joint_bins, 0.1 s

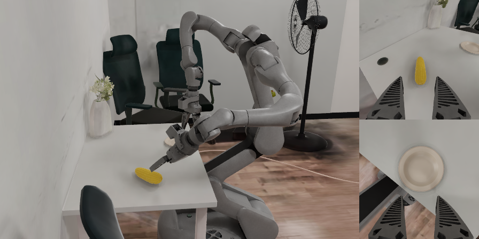R joints 56 -40 -154 -142 135 -23 -37, 277 -156 44, 5 5 -100, 63 -78 -1, 99. L joints 100 68 -28 -100 -33 25 -59, 476 372 111, 46 -55 -70, -78 -63 -1, 99. Camera 566 1778 829, -11 -93 -34, -99 12 0

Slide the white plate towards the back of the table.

126 126 130 128 127 127 126 212 131 128 120 126 128 131 124 213
